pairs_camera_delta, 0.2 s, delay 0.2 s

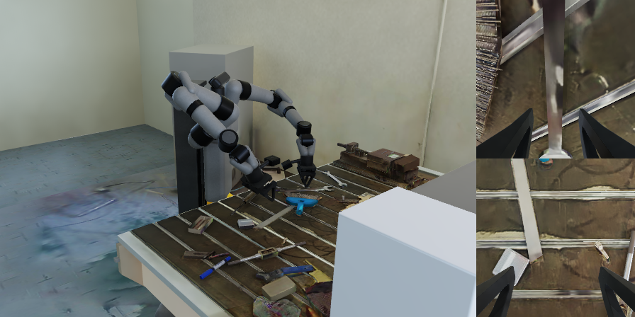R 94 128 1593, 38 71 60, 63 28 -73, 74. L 298 108 1993, 0 94 35, -9 -35 93, 40. Base. Camera 822, 0 -94 -34

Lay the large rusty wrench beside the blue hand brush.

R: position x=+0 y=+0 z=+0 rotation rx=+0.0 ry=-0.1 rz=+0.1 grip=+1 | L: position x=+0 y=+7 z=+2 rotation rx=+0.0 ry=+0.0 rz=+0.1 grip=-1 | base forward=+0 left=+0 turn_left=+0.0
